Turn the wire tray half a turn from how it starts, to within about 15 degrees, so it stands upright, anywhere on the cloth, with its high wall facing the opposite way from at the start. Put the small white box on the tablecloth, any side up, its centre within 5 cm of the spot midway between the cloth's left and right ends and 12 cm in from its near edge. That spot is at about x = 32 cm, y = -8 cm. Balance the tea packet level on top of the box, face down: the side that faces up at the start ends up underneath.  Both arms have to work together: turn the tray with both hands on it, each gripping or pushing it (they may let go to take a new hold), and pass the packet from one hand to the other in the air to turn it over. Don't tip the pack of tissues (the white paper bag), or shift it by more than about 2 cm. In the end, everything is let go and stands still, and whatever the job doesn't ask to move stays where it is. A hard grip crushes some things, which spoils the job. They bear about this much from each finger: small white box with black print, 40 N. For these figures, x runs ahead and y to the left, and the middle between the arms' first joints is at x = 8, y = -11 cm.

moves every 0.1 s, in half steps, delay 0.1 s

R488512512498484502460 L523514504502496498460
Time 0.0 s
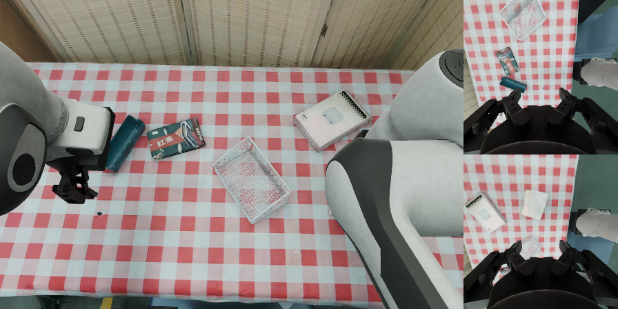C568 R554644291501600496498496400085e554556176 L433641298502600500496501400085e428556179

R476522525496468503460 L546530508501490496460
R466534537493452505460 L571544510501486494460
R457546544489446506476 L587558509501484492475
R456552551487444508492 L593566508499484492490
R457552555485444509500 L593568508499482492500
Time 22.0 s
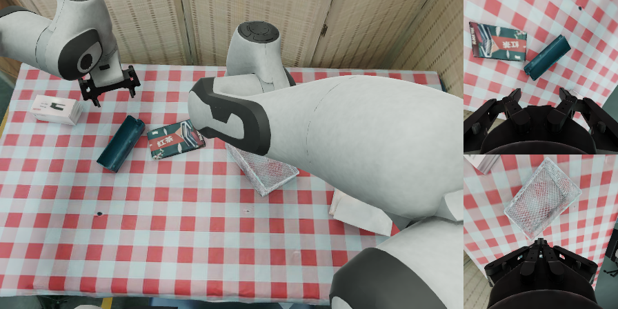C568 R495683339486599491483489402001e541560249 L413689367487599493411485456085e398575266

R485526562494476491499 L410482508513448502500
R483526562495476493499 L410480510513450502500
R482526560495476493499 L409480512513450502500
R485526562494476491499 L409478516514448501500
R485526562494476491499 L408476521514448499500
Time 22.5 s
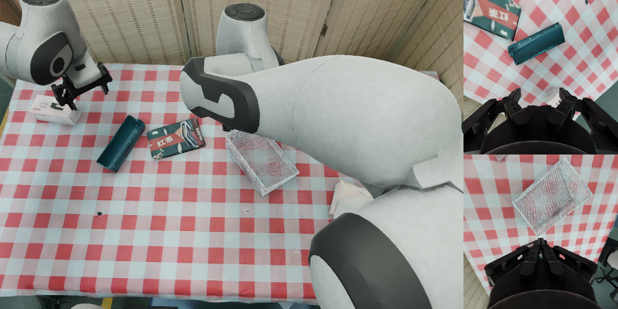C568 R492684345489598486497485401001e538564256 L395689368486599495426486434085e395575264

R485526562494476491499 L408476521514448499500
R485526562494476491499 L407476523514448499500
R485526562494476491499 L407478525514448499500
R485526564496476491499 L407482525514448499500
R485528564497476492499 L410486529516448499500
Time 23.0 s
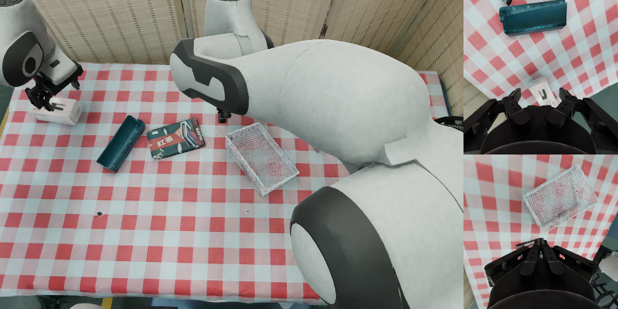C568 R489683351493598480512481403001e536570263 L376689369484599497447489416085e393576263

R489528553499484492499 L440490527514462498500
R491528550499486492499 L452508529512464498500
R492528548498486490499 L463520529511466496500
R492526546498484490499 L465528531511464496500
R493526540501488492499 L473520531509472496500
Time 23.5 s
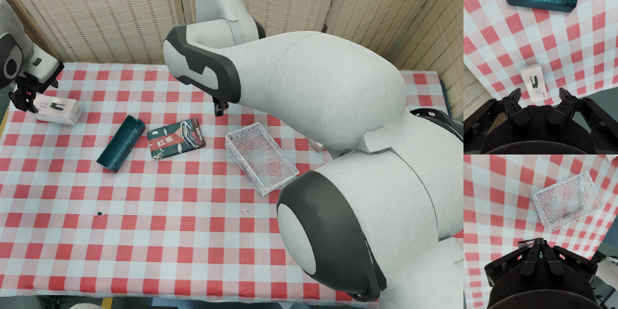C568 R487684356496597476523478405001e534576269 L363690369483598499467493406085e391577263

R495526540501490492499 L483522531510476498500
R496526535501492492499 L494518532510478498500
R498526533500492490499 L497516531510478500500
R498526533501492492499 L497514529508480501500
R498526533503494491499 L495512527508482501500
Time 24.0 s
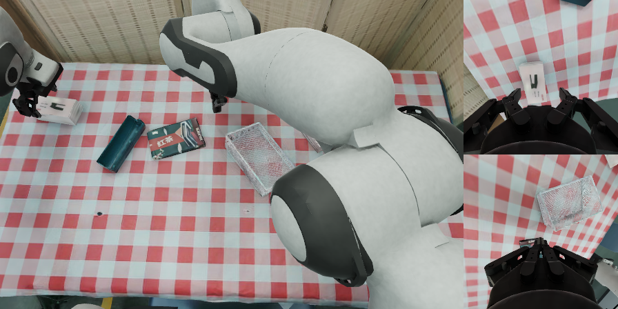C568 R486684358497597475527476407001e533580272 L362696370484599500475496403085e389580265

R497526531503494491499 L492510526506482501500
R497526531502494489499 L491510526507482503500
R497526529502494489499 L491510526509482503500
R499526527502494489499 L491504528509486503500
R499526527503496491499 L491498528507488503500
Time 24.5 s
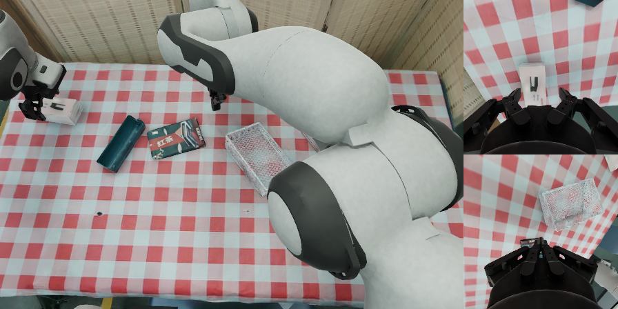C568 R485684360498597474529476408001e533582273 L362700370484599500481497402085e389582266

R500526524503496491499 L491492526507490503500
R502526522503498491499 L491490526505492503500
R502526522504498491499 L491488526505492503500
R499524518503500491499 L491488526505492503500
R497518515503500493499 L492490524504492501500
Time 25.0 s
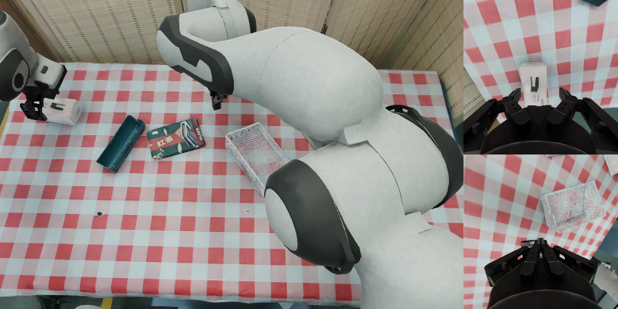C568 R485686362501597474531475408001e532584275 L361700371483599501484498401085e389582267

R496508511 L497494517504494499500
R499498506 L499500508
R502492502
R506490499 L502504498
R506494497 L502502498
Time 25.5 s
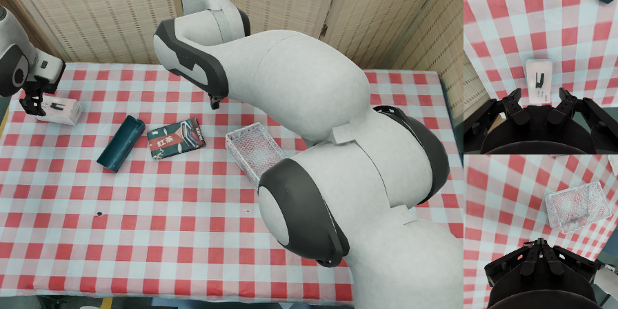C568 R484688363503597475530476408001e531587276 L360699373482598502486499401085e390583268

R505496495
R503496493
R503496493
R501496494
R503496493
R503498493
R503498493
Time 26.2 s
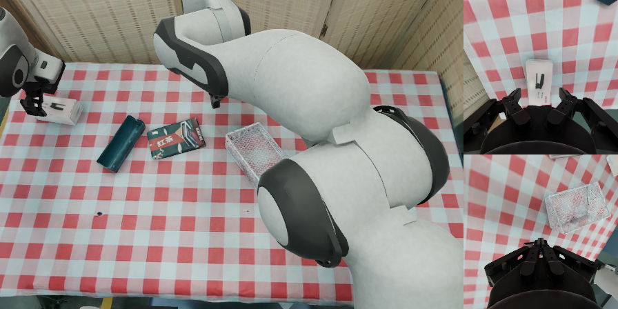C568 R485687364503597475530476408001e531587276 L361699373483599502487500401085e390583268

R503500493
R503502493
R501502496
hold
hold
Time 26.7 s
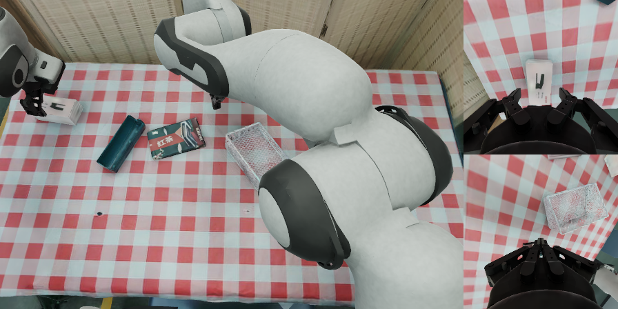C568 R485687363503597475530475408001e531586275 L361699373483599502486500401085e390583268

R496500503
R497502505
R497502505
R497502505
R498502502
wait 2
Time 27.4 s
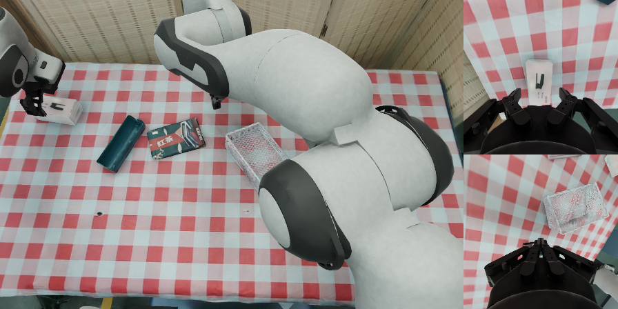C568 R485687363503597475530476408001e531586275 L361699373483599502486500401085e390583268

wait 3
L501500496
L501500496
L502524500
L500548502
L497570505
L491588508
L488584510
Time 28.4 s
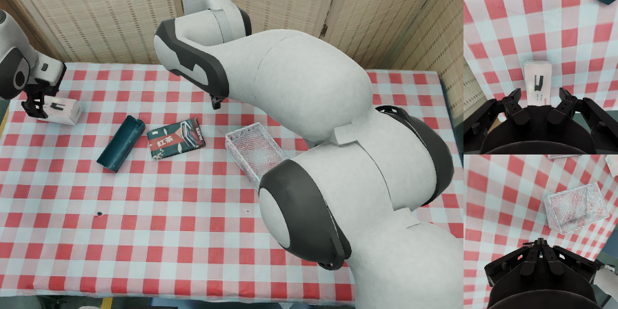C568 R485687363503597475530476408001e531586275 L361702372484599502487499401085e389584269

L486572515
L489548518501500506460
L488528523501500508460
L488516523502502510460
L487512521502502510473
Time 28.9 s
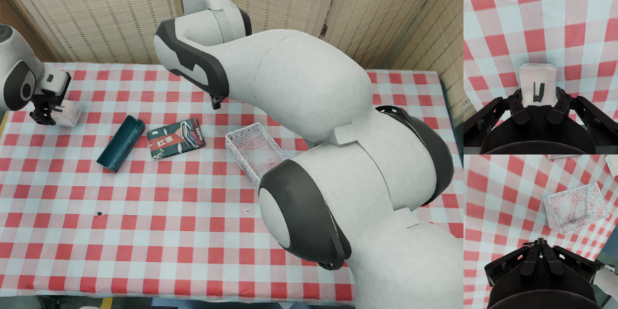C568 R485687363503597475530476408001e531586275 L361711371487599501487500401063e388588271

L489516518499500508487
L488520514499500508487
L491518516499500508487
L490516514
L494516509
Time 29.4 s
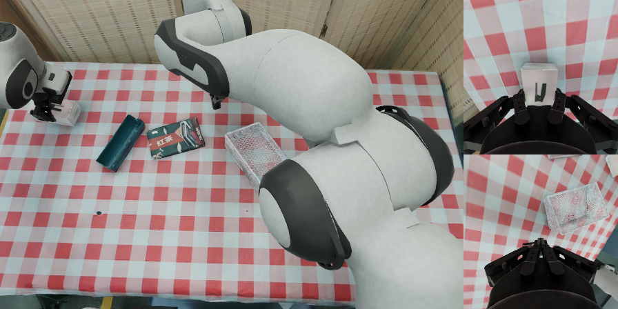C568 R485687363503597475530476408001e531586275 L360710373483599502485499401055e389589272

L495516505
L496516501
L496484499
L498452498
L498420498
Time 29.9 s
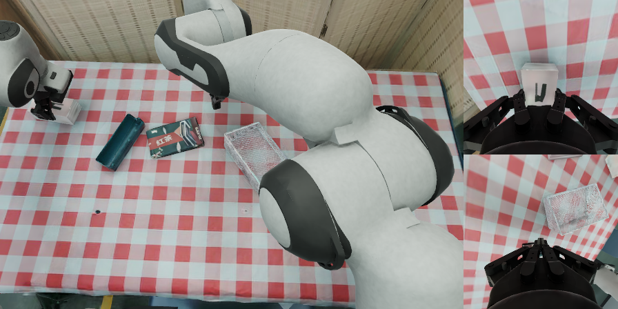C568 R485687363503597475530476408001e531586275 L359710374482598502485499401055e389589272

L501390496
L506402489
L513422483499498494490
L516452477499500492490
L518476474496500491490
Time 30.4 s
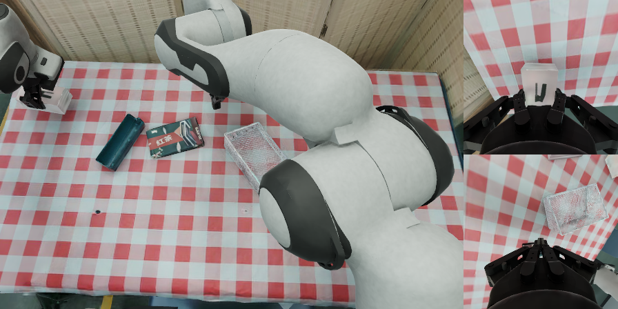C568 R485687363503597475530476408001e531586275 L357699377478598503487500401055e391585271

L519486470496500489490
L519488472496500489490
L516484475497502492490
L509482480
L506484487
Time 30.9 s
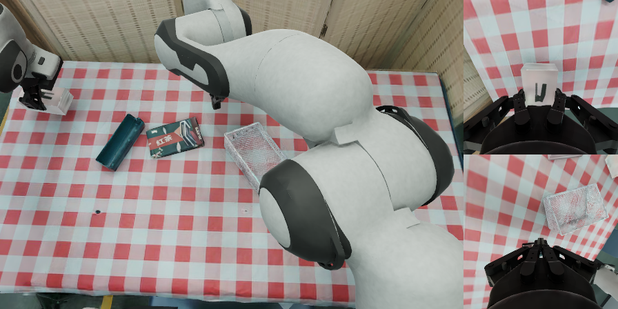C568 R485687363503597475530476408001e531586275 L359698375482598502487500401055e391584270

L505488493
L502496500
hold
L499506504
L499508504
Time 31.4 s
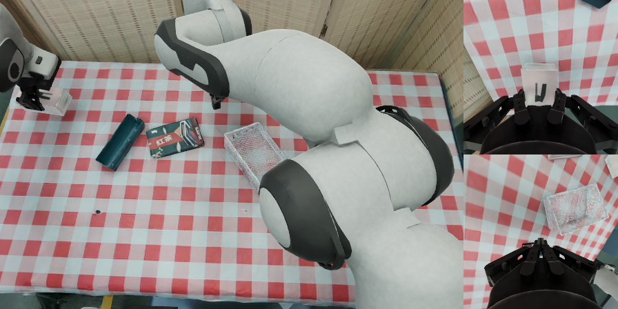C568 R485687363503597475530476408001e531586275 L360696373483598501486499401055e391581268

L497506505
L497506507
L497506507
L497506507
L497506507
L497506507
L497504507
L495502507
L495500507
L497498507
L499498504
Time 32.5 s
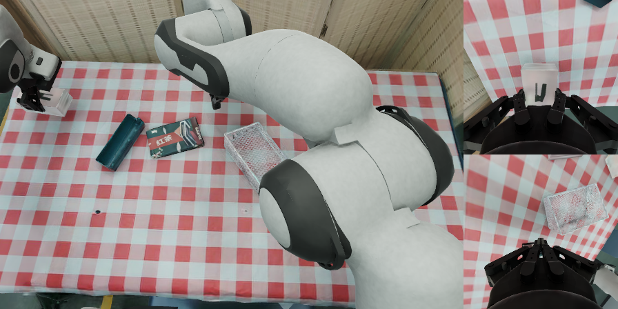C568 R485687363503597475530476408001e531586275 L359696373483599501487499401055e391582268

hold
hold
hold
L525500483500492500490
L548500465500482500490
L566500447500476500490
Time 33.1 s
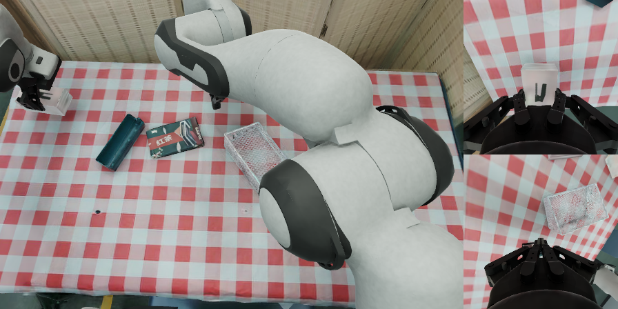C568 R485687363503597475530476408001e531586275 L360697374483599501488499401055e392582268

L581496430500470502490
L584488416500468502490
L579480410501468504490
L579476406499468504490
L576476405499468504490
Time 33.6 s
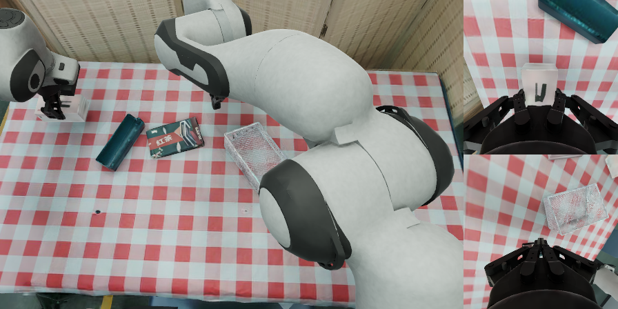C568 R485687363503597475530476408001e531586275 L374699367484599499503500400055e396577267

L575478407499468504490
L575482407501468504490
L576484405501466504490
L573486408501468504490
L574486405501466504490
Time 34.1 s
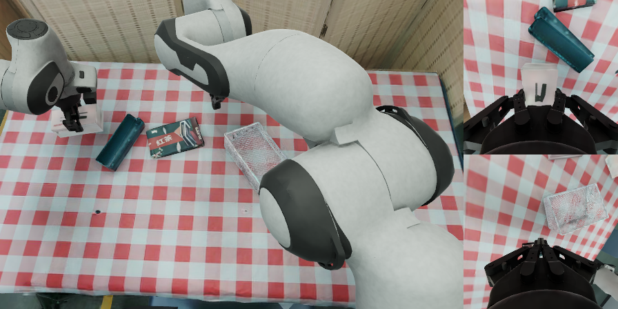C568 R485687363503597475530476408001e531586275 L389698355485599496522499402055e405568261

L574486405501466504490
L573486408501468504490
L575484407501468504490
L575484407501466504490
L573486408501468504490
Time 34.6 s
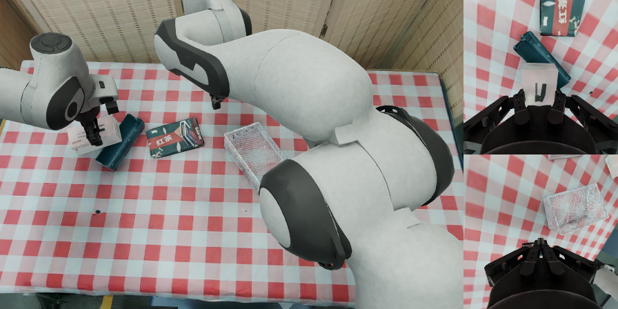C568 R485687363503597475530476408001e531586275 L402698345486599493537499407055e411563257

L575486407501468504490
L574486405501468504490
L573488408501468504490
L573488408501468504490
L572488406501466504490
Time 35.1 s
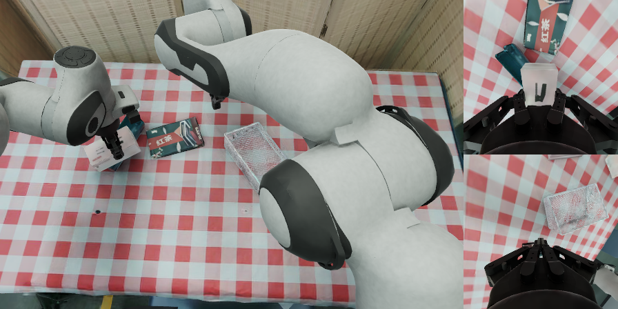C568 R485687363503597475530476408001e531586275 L418697333487599490554498416055e419558251

L569488408501468506490
L568490406501468506490
L570490406501468506490
L567490409501468506490
L566490407501468506490
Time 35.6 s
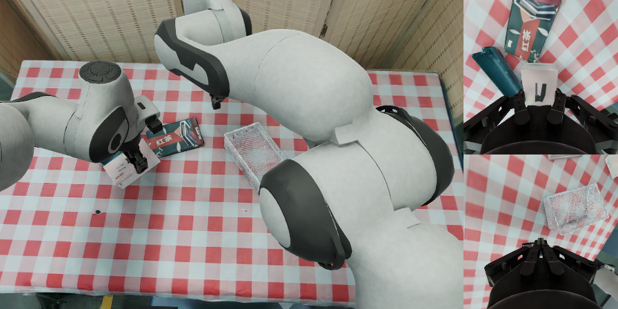C568 R485687363503597475530476408001e531586275 L431697323490599487567498426055e425555246

L564490407501466506490
L561492410501468506490
L559492410501468508490
L559494408501468508490
L557494410503468508490
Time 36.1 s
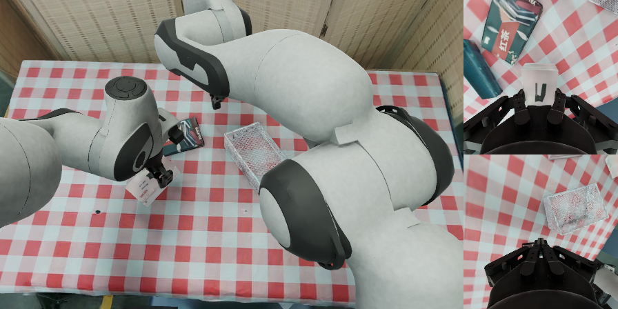C568 R485687363503597475530476408001e531586275 L446696312492599485579496439055e431553240

L557496410503468508490
L555496409503466508490
L549496412502468510490
L549496412502468510490
L549496414504466509490
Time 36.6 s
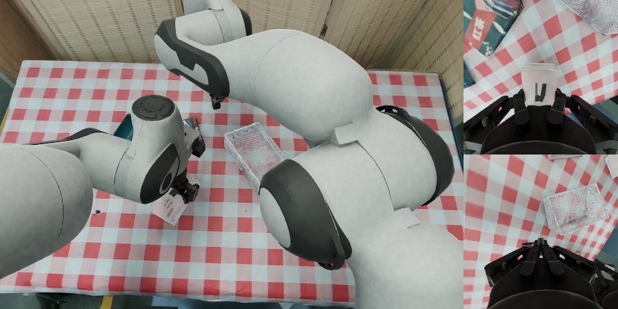C568 R485687363503597475530476408001e531586275 L461696301495598483588496453055e436551233

L546498416504466509490
L545498415504466509490
L544498415504468509490
L540500420504468509490
L539510422504468509490
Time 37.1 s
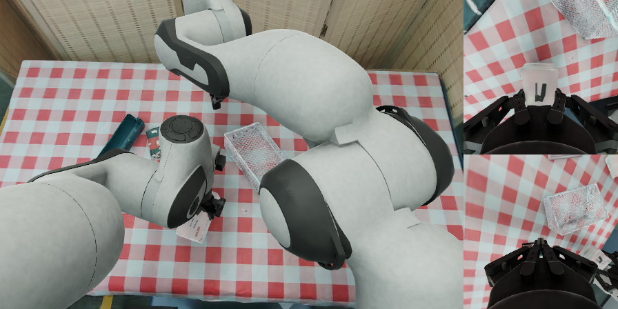C568 R485687363503597475530476408001e531586275 L478695288499598481596496471055e441550226

L539520422504466509490
L533526427504466509490
L516552440503466508490
L500578455501466508490
L490594465499468506490
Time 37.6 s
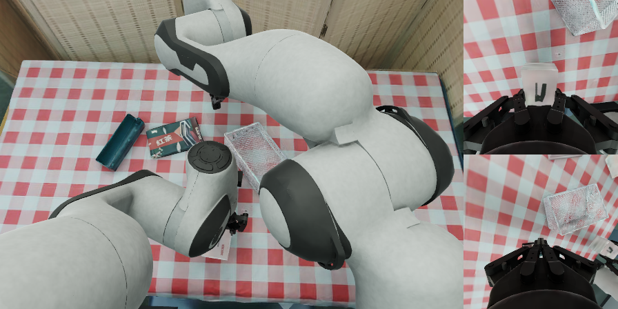C568 R485687363503597475530476408001e531586275 L488698280500599484599498487055e443551225

L486592468495476505490
L487580472492484501490
L486560478492490499490
L485540482494494501490
L487522486496496503530
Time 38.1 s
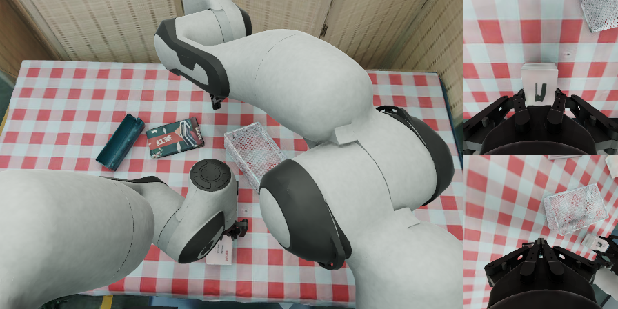C568 R485687363503597475530475408001e531586275 L488710277501599483600499498055e441554240

L488512488499498504530
L488510488501498504530
L487512486499498504521
L485512484499498504509
L487512484
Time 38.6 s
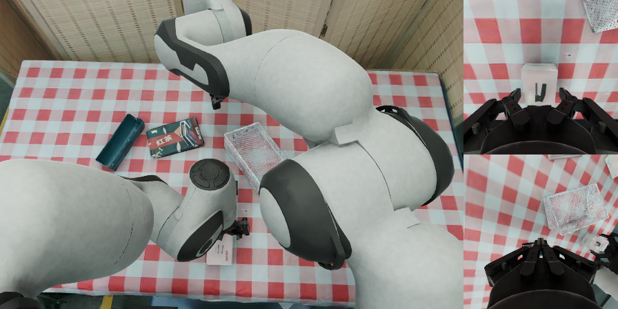C568 R485687363503597475530475408001e531586275 L488711277501599483600499498085e441555243

L487510486
L490506490
L493502495
hold
L498498502
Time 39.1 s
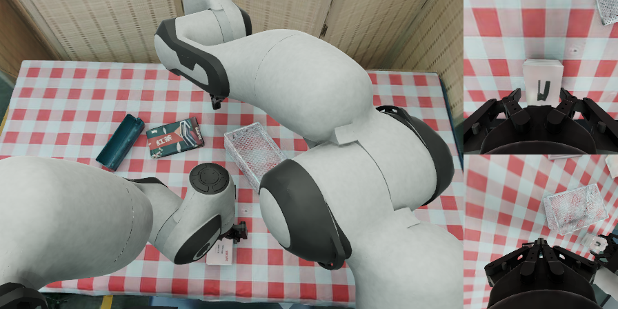C568 R485687363503597475530475408001e531586275 L486712275500598482600500499085e440555244

L499498504
L499464504
L498432502
L496400503
L491378508505504505500
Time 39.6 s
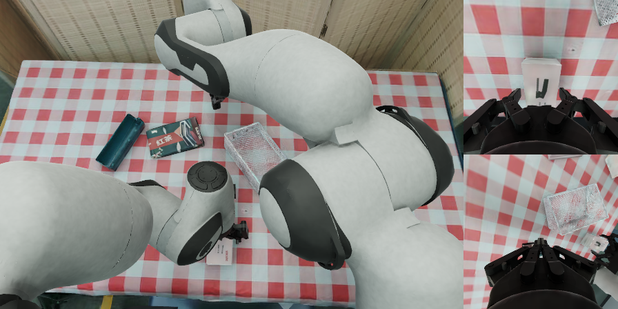C568 R485687363503597475530475408001e531586275 L487710275502598479600498501085e441554240

L488398510509504506500
L491426508509504504500
L500458498506504501500
L504480487
L507494481497504496500
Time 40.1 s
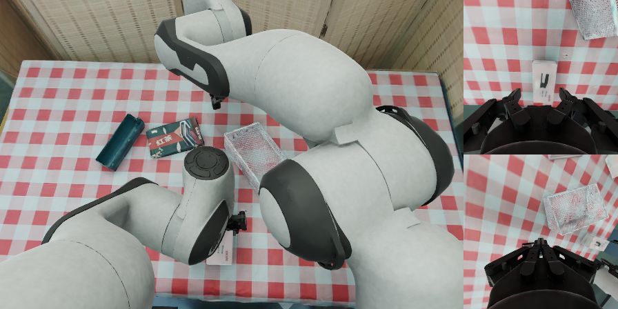C568 R485687363503597475530475408001e531586275 L485696278498599484600502501085e445550218

L507496481495504497500
L507494484
L506492491
L504492497
L500492502
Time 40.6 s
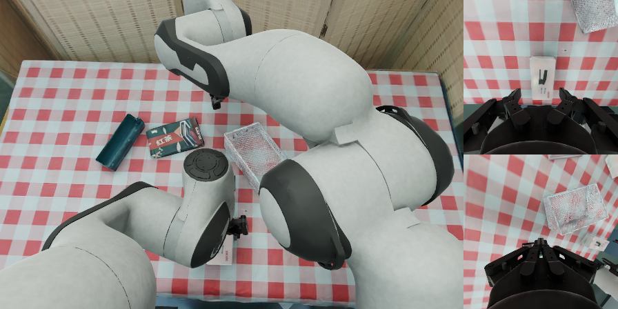C568 R485687363503597475530476408001e531586275 L486696275500598481600500499085e445550217

L496494503
L496496503
hold
hold
hold
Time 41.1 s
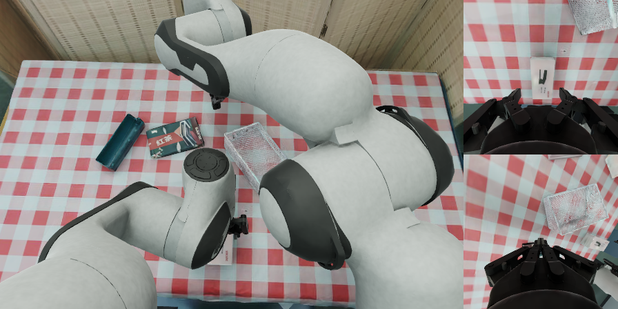C568 R485687363503597475530476408001e531586275 L486695276499598482600500499085e445550215

hold
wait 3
R496504501 L484502521501512496460
R494510501 L463502543501522494460
R492516501 L444504563500530490460
R490520502 L431504578502532489460
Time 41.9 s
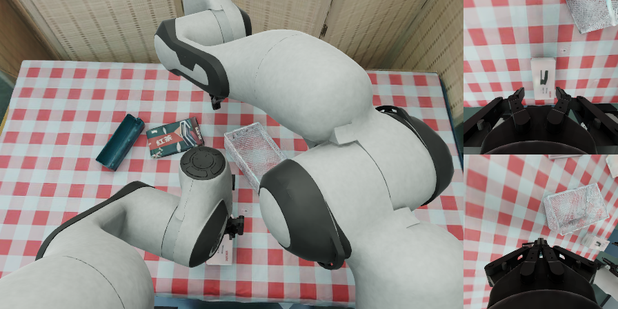C568 R485688363503597475530476408001e531586276 L483695278501598482600498491055e444550216

R490520502 L426508585502534489460
R488520502 L430510584501536492460
R489518504 L436514583498536490464
R489516504 L442516584498538488479
R487516504 L445518587496538489494
